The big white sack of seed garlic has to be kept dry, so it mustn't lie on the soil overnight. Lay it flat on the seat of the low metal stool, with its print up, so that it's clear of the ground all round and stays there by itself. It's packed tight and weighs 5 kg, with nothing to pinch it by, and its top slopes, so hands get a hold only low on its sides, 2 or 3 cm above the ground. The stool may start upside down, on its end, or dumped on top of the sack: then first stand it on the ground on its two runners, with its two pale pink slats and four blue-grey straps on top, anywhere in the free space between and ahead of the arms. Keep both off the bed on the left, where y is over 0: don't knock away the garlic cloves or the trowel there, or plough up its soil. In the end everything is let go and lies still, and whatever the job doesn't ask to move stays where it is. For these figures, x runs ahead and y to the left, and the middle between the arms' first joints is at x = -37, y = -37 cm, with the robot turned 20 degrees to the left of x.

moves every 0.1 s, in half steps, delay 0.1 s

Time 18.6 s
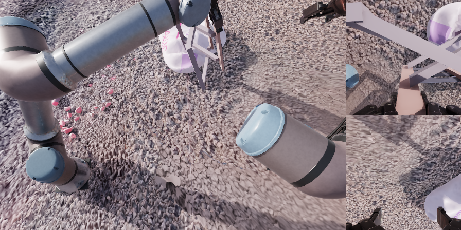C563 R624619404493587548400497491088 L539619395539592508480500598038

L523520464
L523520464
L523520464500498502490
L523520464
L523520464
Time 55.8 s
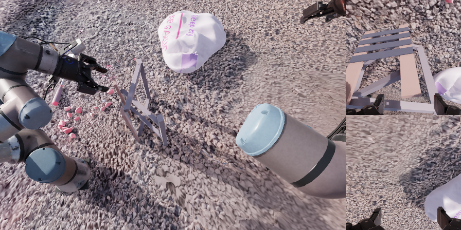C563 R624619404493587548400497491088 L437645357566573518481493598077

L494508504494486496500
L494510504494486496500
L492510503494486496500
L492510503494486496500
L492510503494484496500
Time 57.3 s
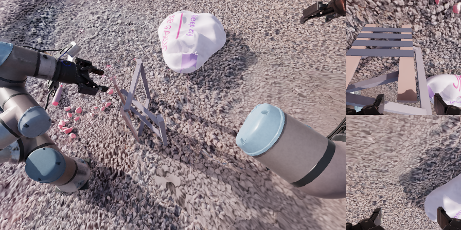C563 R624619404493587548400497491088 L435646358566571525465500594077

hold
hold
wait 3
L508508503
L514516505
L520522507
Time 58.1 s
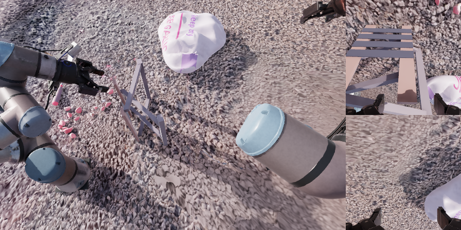C563 R624619404493587548400497491088 L436647358566571525465500594077

L522528508
L522528508
L522528506
L520526505502502500500
L518524505
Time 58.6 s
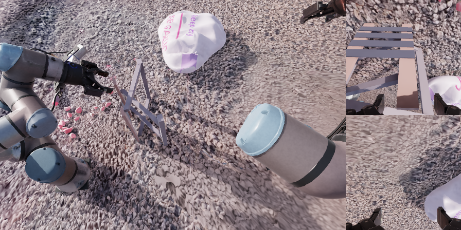C563 R624619404493587548400497491088 L439651359566571525465500594077

L516522505
L514520505
L514518503
L512516503
L512514503
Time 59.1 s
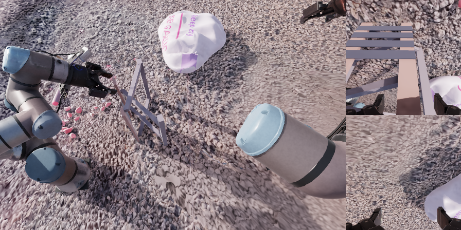C563 R624619404493587548400497491088 L441654360566571525466499594077

L510512503
L508512503
L506510502
L506508502
L506508502
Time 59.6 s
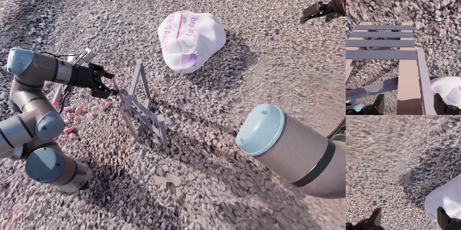C563 R624619404493587548400497491088 L442655360566571525466499594077

L506508500
L506508500
L506508500
L506508500
L504506502
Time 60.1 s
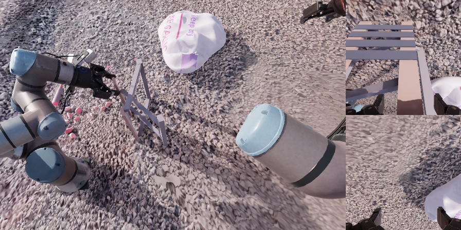C563 R624619404493587548400497491088 L443656360566571525466499594077

L504506502
L504506502
L504508502
L506508500
L506508500
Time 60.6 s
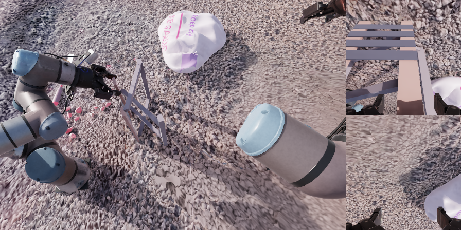C563 R624619404493587548400497491088 L444657361566571525466499594077

L504506500
L502504500
hold
hold
hold
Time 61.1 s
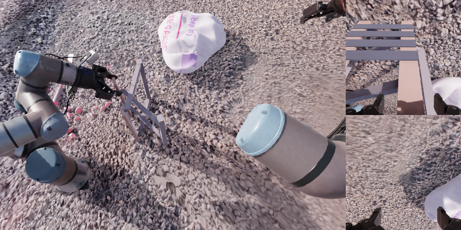C563 R624619404493587548400497491088 L445658361566571525466499594077

L500500500500500500460
L500500500500500500460
L500500500500500500460
hold
L500500500500500500460
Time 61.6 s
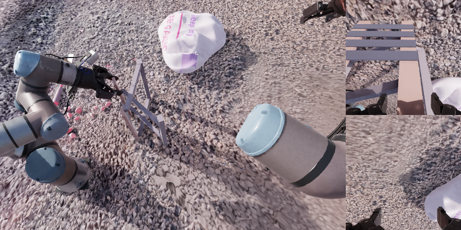C563 R624619404493587548400497491088 L445658361566571525466499594061

L500500500500500500460
L500500500500500500461
L500500500500500500462
L500500500500500500463
L500500500500500500463
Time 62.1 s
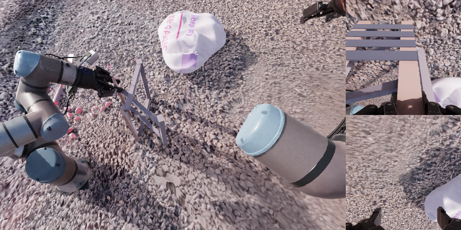C563 R624619404493587548400497491088 L445658361566571525466499594037

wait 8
L512496503498500504490
L522492508497500508490
L531488510495500512490
L537486513495500514490
L539484515493500516490
L537486515493500516490
L535486515495500516490
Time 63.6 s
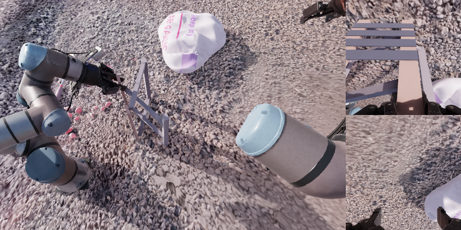C563 R624619404493587548400497491088 L449656362562575523466499594037

L531488512495500514490
L529488512495500512490
L527490512497500512490
L525490512497498510490
L523492510497498510490
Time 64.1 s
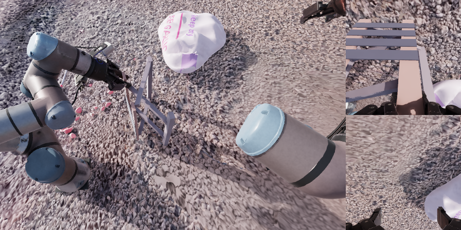C563 R624619404493587548400497491088 L454655364557579520467500594037

L521492510497498510490
L519494509497500508490
L517494509497500508490
L515494509498500506490
L514494507498500506490
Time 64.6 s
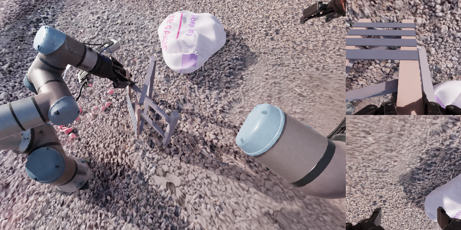C563 R624619404493587548400497491088 L457654365553582519467500594037

L512494507498500506490
L510496507
L510496505
L510496505500498504490
L508496505
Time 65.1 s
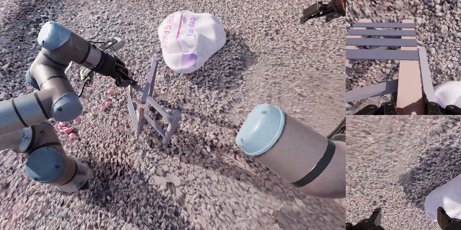C563 R624619404493587548400497491088 L459653365551584518467500594037

L508496505500498504490
L508496505
L508496505500500504490
L508496505
L508494505
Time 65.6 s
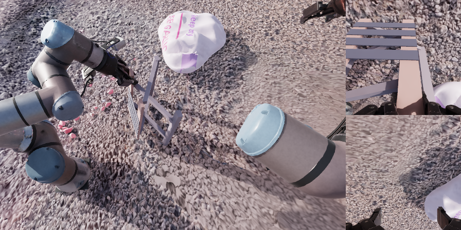C563 R624619404493587548400497491088 L460653366550585518466500594037

L508494505500500504490
L508494505
L508494505
L506494504
L506496504
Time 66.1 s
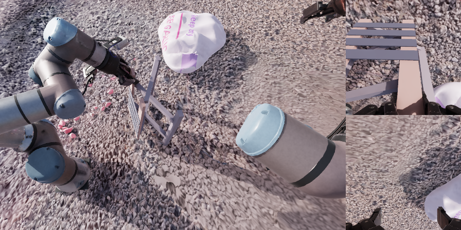C563 R624619404493587548400497491088 L461653366548586517466500594037

L504496504
L502496502
L502496502
L502496502
L502496502
L500496502
L500496502
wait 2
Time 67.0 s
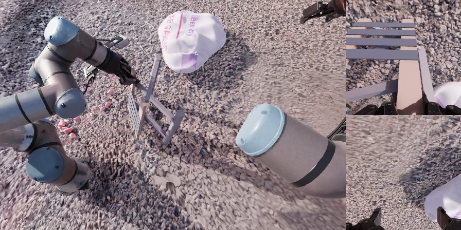C563 R624619404493587548400497491088 L461653367548586518466499594037

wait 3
L512498503498500506490
L522498508495500510490
L533496510493500516490
L539498513493500518490
L543498515493500520490
L543498515493500520490
L545498515492500522490
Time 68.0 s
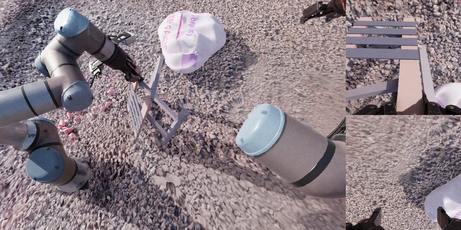C563 R624619404493587548400497491088 L466651368542590515466500594037

L545500515490500523490
L545500515490500525490
L545502515490500527490
L535502513492500522490
L535504513493500520490
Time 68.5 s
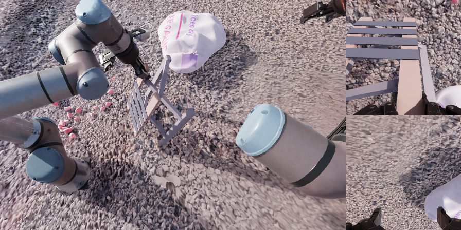C563 R624619404493587548400497491088 L473651371531595511466500594037

L537506513495500516490
L539506513495500514490
L543508515495500514490
L545508515495500514490
L545508515495500514490
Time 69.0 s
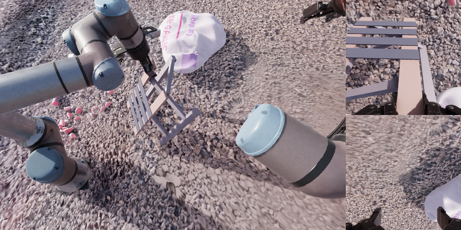C563 R624619404493587548400497491088 L478651373523597508467500594037

L545508515495500514490
L545508515495500514490
L547510515495500512490
L547510515497500510490
L547510515497500508490
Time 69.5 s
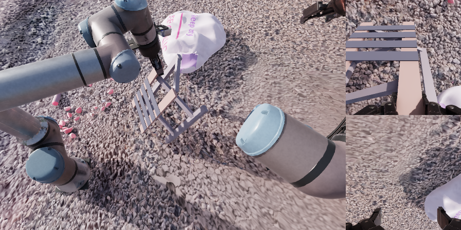C563 R624619404493587548400497491088 L485652375516598506467500594037

L547510515498500506490
L547510515498500506490
L545510515498500506490
L545510515498500506490
L545512515500500506490
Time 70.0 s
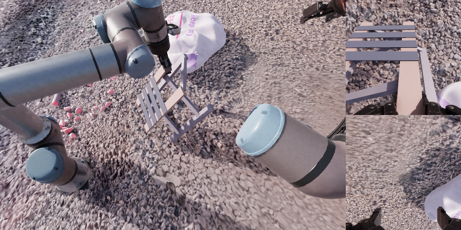C563 R624619404493587548400497491088 L492653378514599504467500594037

L537510513
L537510513500498504490
L537510513500498504490
L541512513498498506490
L543514515498500506490
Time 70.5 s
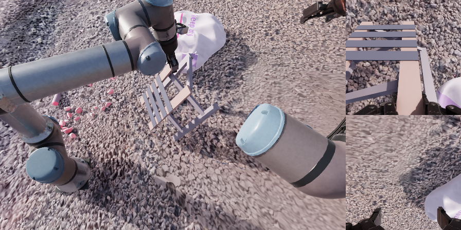C563 R624619404493587548400497491088 L498654380512599504466500594037

L545514515498500506490
L545514515
L545514515498500506490
L545514515
L537512511
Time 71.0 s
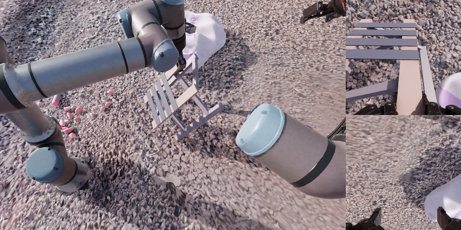C563 R624619404493587548400497491088 L505655382509600503466500594037

L535514511
L537516511500500504490
L539518513
L541520513
L543520515500500504490
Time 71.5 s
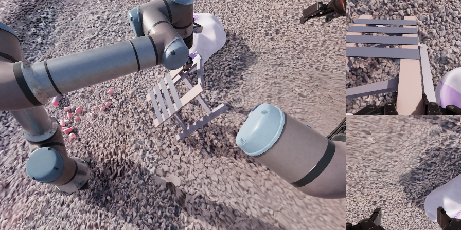C563 R624619404493587548400497491088 L510657384508600503466500594037

L543520515
L545520515498500506490
L545520515
L535518511
L535520511
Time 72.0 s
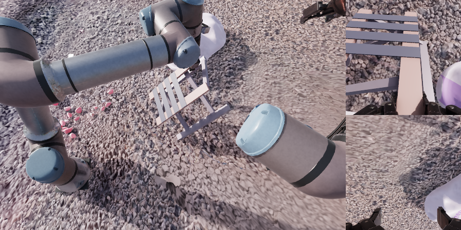C563 R624619404493587548400497491088 L517659387506600502466500594037

L533522510
L537524511
L539526513
L541528513
L541530513500500504490
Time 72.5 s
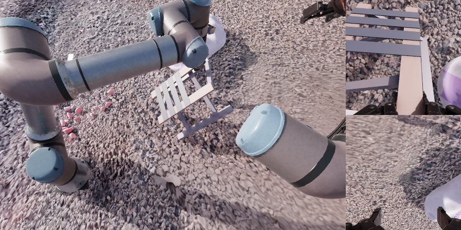C563 R624619404493587548400497491088 L522662389506600502466500594037

L541530513
L541530513
L531526510
L529526512
L529528512
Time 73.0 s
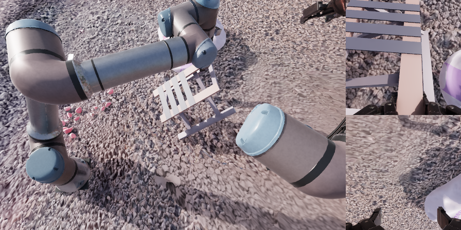C563 R624619404493587548400497491088 L528665390505600502467500594037

L531530512
L535534513500500504490
L535536513
L537536513
L535536513
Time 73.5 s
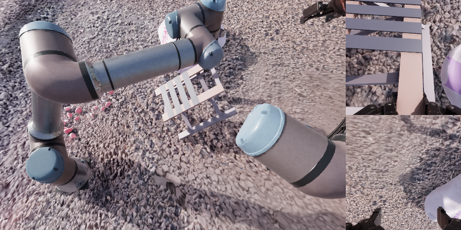C563 R624619404493587548400497491088 L533669392504600501467500594037

L535536513
L529530510
L527532510
L527532510498500502490
L529536510
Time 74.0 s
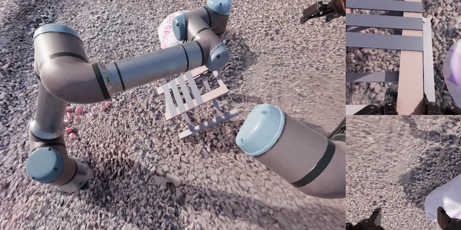C563 R624619404493587548400497491088 L538673394503600501467500594037

L531538510
L531540510498500504490
L531542510
L531542510
L531542510
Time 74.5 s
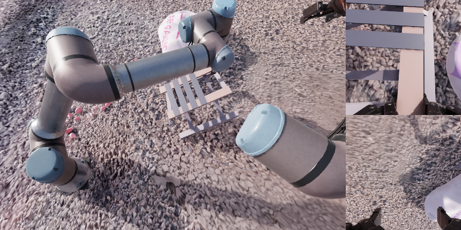C563 R624619404493587548400497491088 L543678396503600500467500594037

L525534508
L524534508
L522534506
L520536505
L520536505
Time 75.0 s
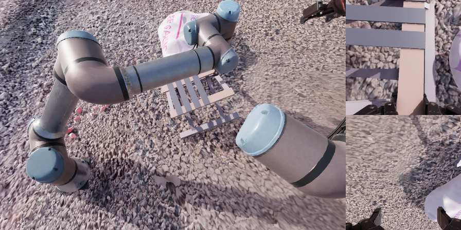C563 R624619404493587548400497491088 L547682397502600500467501594037

L520534505
L518532505500500504490
L516530505
L514528505
L512526505
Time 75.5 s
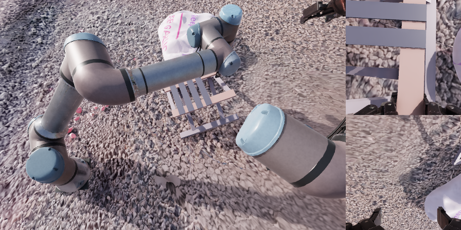C563 R624619404493587548400497491088 L550687398502600500467501594037

L512524503
L510522503
L508520503
L508518503
L508518503
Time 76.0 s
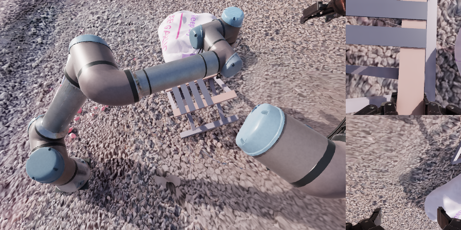C563 R624619404493587548400497491088 L551689399501600500467500594037

L508518503
L506516500
L506514500
L506514500
L504514500
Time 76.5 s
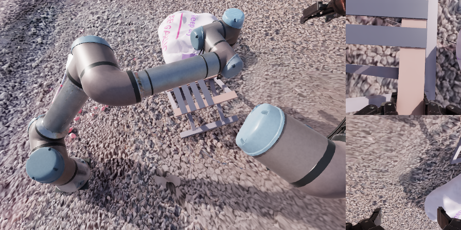C563 R624619404493587548400497491088 L552691399501600500467500594037

L504514500
L504512500
L504512500
L504512500
L504512500
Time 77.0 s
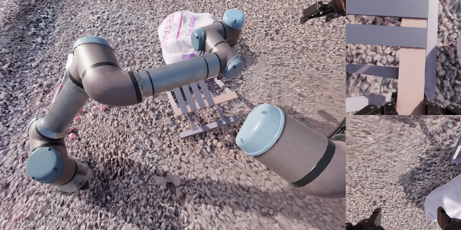C563 R624619404493587548400497491088 L553692399501600500467500594037

L504512500
L504514500
L504512500
L504512500
L502510500
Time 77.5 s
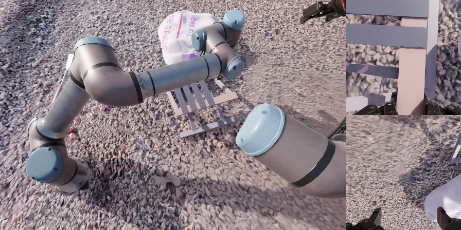C563 R624619404493587548400497491088 L553693400501600500467500594037

L502508500
L500506500
L500506500
L500506500
L500506500
L500504498
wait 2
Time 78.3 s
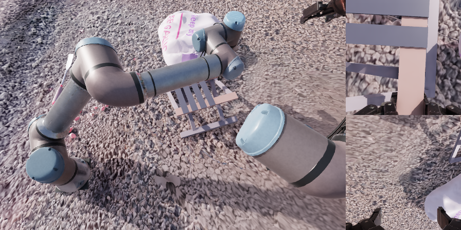C563 R624619404493587548400497491088 L554694400501600500467500594037

hold
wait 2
L498500500500500502540
L498500500500500500540
L500500500500500500540
L500500502500500500540
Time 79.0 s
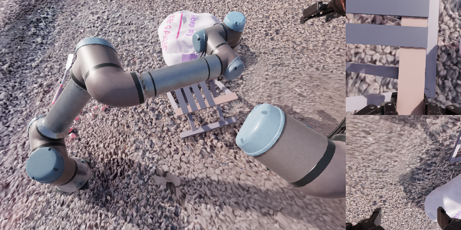C563 R624619404493587548400497491088 L554694399500600500467500594037

L500498502500500500540
L500500502500500500534
L500500502500500500518
L500500502500500500510
L500500502500500500510
